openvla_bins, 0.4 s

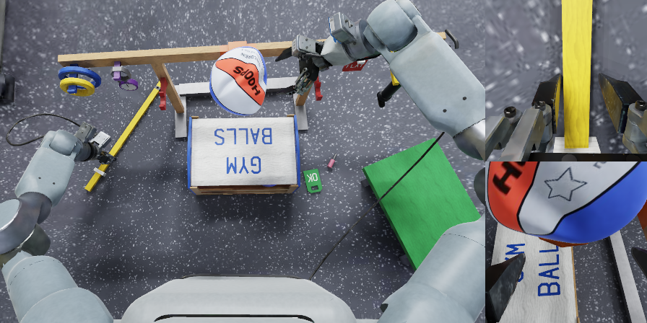R 89 -219 850, -70 17 69, 0 -97 24, 94. L -500 -17 1242, 9 9 99, 87 48 -13, 35. Camera 1213, -1 -24 -97

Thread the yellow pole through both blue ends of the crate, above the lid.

128 128 128 128 128 128 237 128 127 127 128 129 129 26
